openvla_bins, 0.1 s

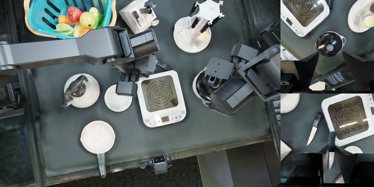R -13 -74 647, 26 16 95, -13 98 -13, 13. L 244 -32 571, -1 4 100, 40 -92 4, 65. Camera 702, 0 -7 -100

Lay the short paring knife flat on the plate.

116 144 126 128 129 139 0 128 128 128 128 128 128 193
